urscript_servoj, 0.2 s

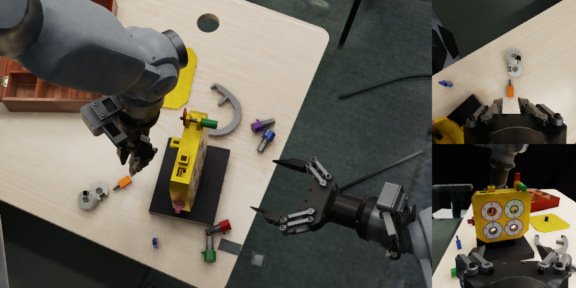R joints -40 61 -6 92 17 -14 -61, 418 81 117, 5 93 -36, 100 -5 0, 90. L joints -59 -63 140 -97 54 -44 -4, 370 319 61, -22 13 -97, 49 87 0, 28. Camera 108 33 1015, 35 15 -92, 40 -92 0
servoj([-0.7063, 1.0694, -0.1083, 1.5983, 0.2911, -0.2460, -1.0729]) # right
rq_move(0) # right
servoj([-1.0366, -1.0945, 2.4460, -1.6980, 0.9449, -0.7667, -0.0771]) # left
rq_move(176) # left

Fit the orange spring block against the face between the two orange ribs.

servoj([-1.0346, -1.1678, 2.5146, -1.6956, 0.9147, -0.7000, -0.1274]) # left
rq_move(174) # left
